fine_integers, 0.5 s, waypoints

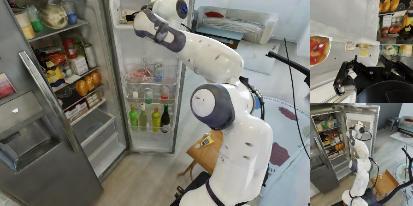R 804 -326 1529, 96 -7 -25, 5 100 -7, 87. Camera 33 238 1756, 55 -51 -66, -68 -74 0
80385,-32598,152921,5,18292,-1031,8735

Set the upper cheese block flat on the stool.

80680,-33562,154655,18,17770,-1268,8779
